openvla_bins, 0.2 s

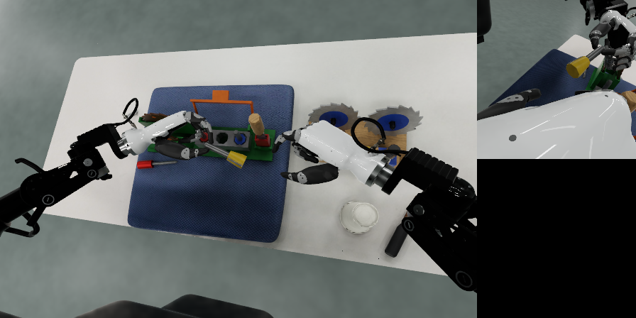R 77 8 526, -83 34 45, -35 -94 6, 39, tips -37 117 223, -30 171 204, -40 120 159, -60 125 150, -80 130 142. L -55 -25 553, 87 40 -28, 43 -90 6, 11, tips 36 131 220, 33 159 207, 41 123 159, 61 128 151, 82 135 145. Camera 745, -20 -25 -95

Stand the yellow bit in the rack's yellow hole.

130 124 126 127 122 136 120 128 128 128 128 128 128 128 128 128 128 128 128 128 128 128 131 129 126 117 135 122 0 128 128 128 128 128 128 128 128 128 128 128 128 128 128 128
